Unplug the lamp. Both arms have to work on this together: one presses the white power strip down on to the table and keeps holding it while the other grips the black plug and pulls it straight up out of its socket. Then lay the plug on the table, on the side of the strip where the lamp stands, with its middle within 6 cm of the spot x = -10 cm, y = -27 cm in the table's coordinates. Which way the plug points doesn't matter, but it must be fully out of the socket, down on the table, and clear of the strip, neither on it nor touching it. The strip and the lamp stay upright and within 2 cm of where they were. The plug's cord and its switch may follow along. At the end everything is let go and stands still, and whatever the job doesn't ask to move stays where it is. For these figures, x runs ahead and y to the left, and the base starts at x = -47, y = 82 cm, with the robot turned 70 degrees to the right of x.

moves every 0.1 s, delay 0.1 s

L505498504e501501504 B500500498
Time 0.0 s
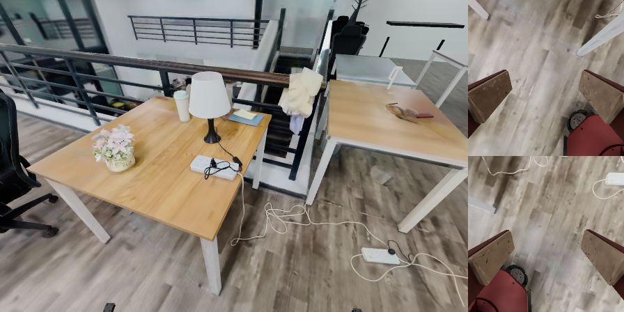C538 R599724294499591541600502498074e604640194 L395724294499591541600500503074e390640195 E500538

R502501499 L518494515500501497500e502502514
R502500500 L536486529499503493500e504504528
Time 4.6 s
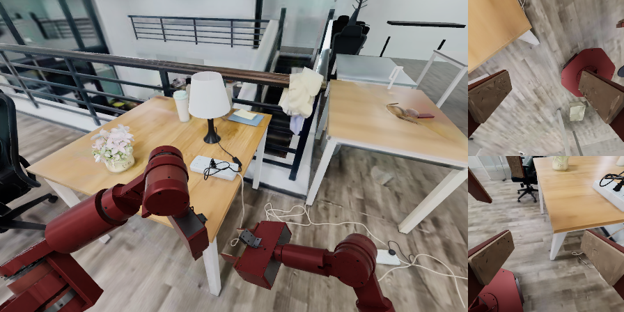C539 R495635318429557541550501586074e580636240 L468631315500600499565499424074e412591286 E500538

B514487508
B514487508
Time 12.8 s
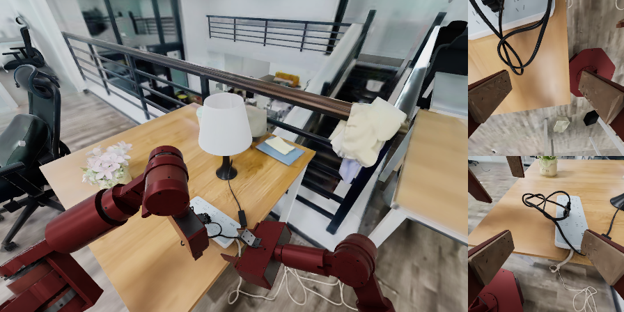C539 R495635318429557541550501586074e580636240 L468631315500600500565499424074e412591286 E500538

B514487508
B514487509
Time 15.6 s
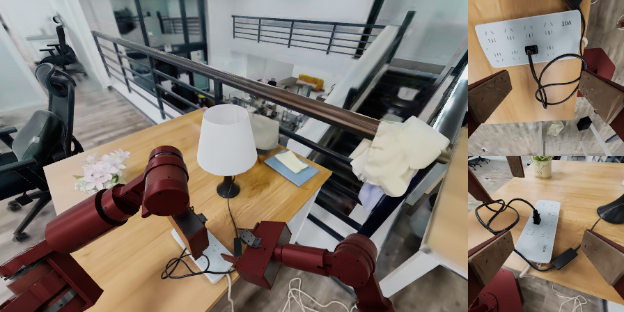C539 R495635318429557541550501586074e580636240 L468631315500600500565499424074e412591286 E500538

B513487508
B513487508
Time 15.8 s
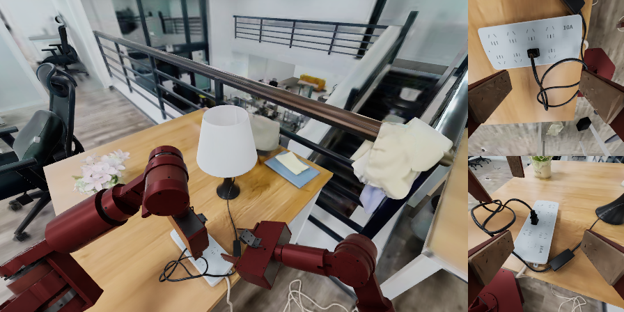C539 R495635318429557541550501586074e580636240 L468631315500600500565499424074e412591286 E500538

B514487509
B510490506
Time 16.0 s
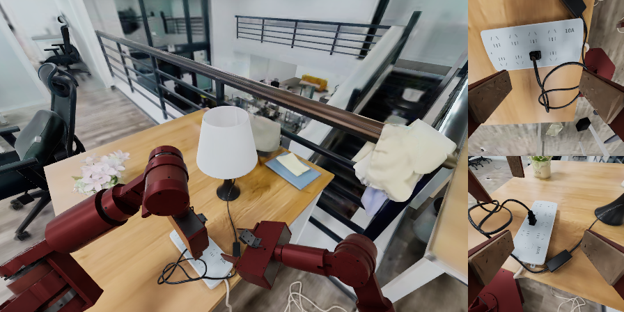C539 R495635318429557541550501586074e580636240 L468631315500600500565499424074e412591286 E500538

B507493504
B503496502
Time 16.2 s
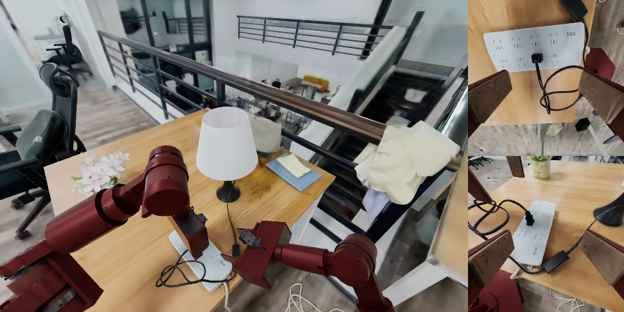C539 R495635318429557541550501586074e580636240 L468631315500600500565499424074e412591286 E500538

hold
hold
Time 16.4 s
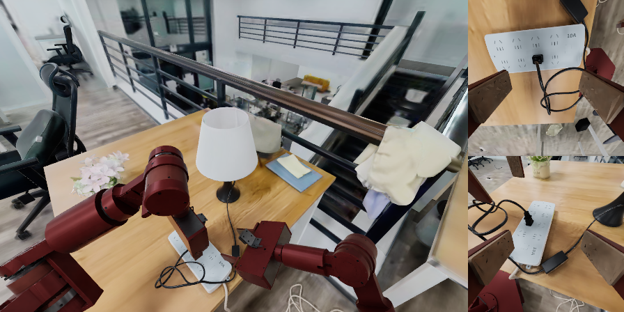C539 R495635318429557541550501586074e580636240 L468631315500600500565499424074e412591286 E500538

hold
R496504500500500499460 L499503502500499500500
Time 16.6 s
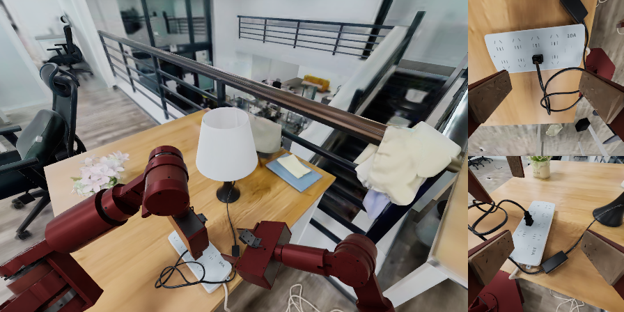C539 R495635318429557541550501586074e580636240 L468631315500600500565499424074e412591286 E500538

R491508500500500499460 L499507505
R489509500500500500460 L499508505500498501500
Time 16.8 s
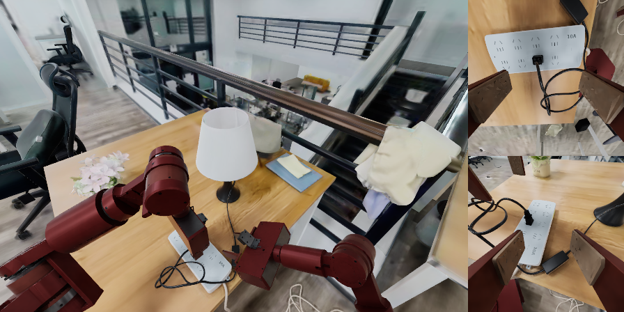C538 R494636318429557541550500587044e579636240 L468631315501600500566499425074e412591286 E500538

R493505500500500500462e489500492 L499505503
R493505500500500500483e488500491 L500506503500499500491e494496502
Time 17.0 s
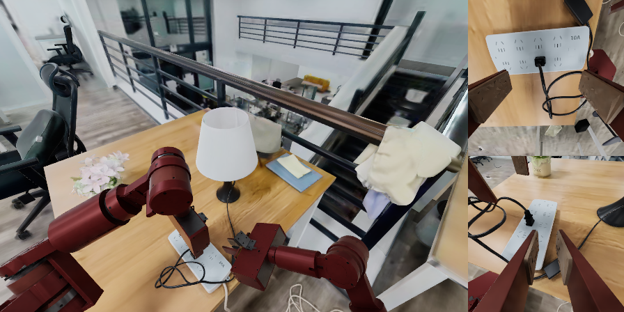C538 R492638318429557541550500587000e577636239 L468633316500600500567500426074e412591286 E500538

R490508499 L499509505500499500491e493496502
R490509499 L498510505500498500500
